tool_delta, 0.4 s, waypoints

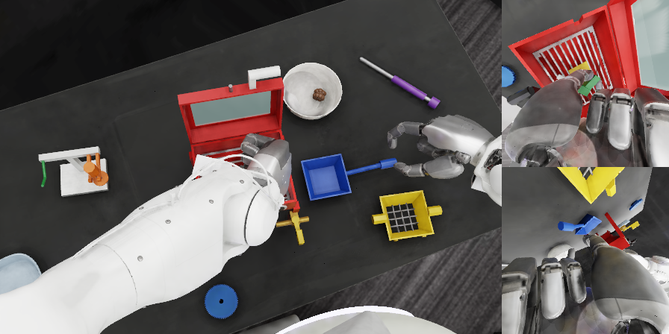R 274 876 308, -61 79 -6, 14 3 -99, 29, tips -52 -75 198, -46 -110 197, -24 -75 100, -4 -78 94, 14 -85 84. L -5 817 267, -42 76 49, 81 8 58, 12, tips -41 87 193, -43 108 194, -22 76 100, -2 78 94, 15 87 84. Camera 964, 0 95 31, 100 0 0

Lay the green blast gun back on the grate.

R500500500500500500501t500500500i500501500l500500500 L496500504500500500488t500500500
